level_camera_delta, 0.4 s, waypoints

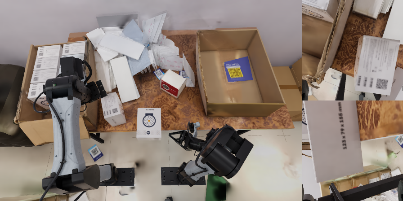R 106 829 162, -85 38 35, 38 92 -9, 97. L -261 605 286, -12 94 32, 90 -3 43, 98. Camera 881, -1 91 41, 100 1 0

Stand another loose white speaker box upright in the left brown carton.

R496502492504504512501 L526492488500516491501
